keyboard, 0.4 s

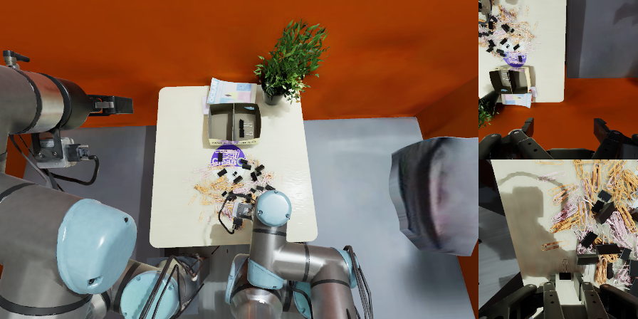R 80 846 74, 0 100 0, 21 0 98, 30. L -256 448 254, -1 88 47, -100 0 -2, 88. Camera 871, 2 95 32, 100 -2 0

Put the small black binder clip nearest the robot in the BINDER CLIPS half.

R> f2 s1 x30
